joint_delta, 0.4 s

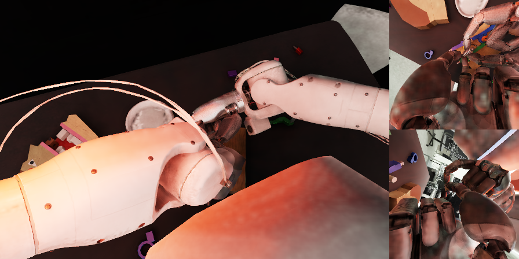R joints 65 -37 8 80 -67 32 29, 347 -4 196, -75 62 -25, -66 -64 39, 9, tips -46 -84 192, -46 -101 194, -28 -77 96, -8 -81 89, 9 -88 81. L joints 122 -24 -34 117 -145 9 32, 328 5 185, 54 17 -82, -27 -89 -36, 5, tips -47 86 189, -46 99 189, -29 79 95, -10 81 92, 9 87 82. Camera 186 62 801, 34 -14 -93, -37 -93 0

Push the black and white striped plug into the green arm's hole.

R500500500500500501500491m500500500 L501502500499501503504513t497495503i498505502
